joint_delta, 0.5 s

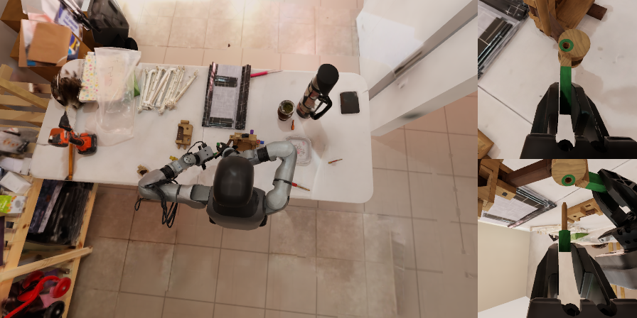R joints -104 -29 89 -27 -66 -5 61, 237 114 167, 54 56 -63, -73 69 -1, 13. L joints 6 97 -19 -32 -53 6 -14, 206 151 74, 41 -57 -72, -85 -52 -7, 11. Camera -8 -13 1044, 21 3 -98, 12 -99 -1

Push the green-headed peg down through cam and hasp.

R500500500500500500500487 L474488493494506531492489
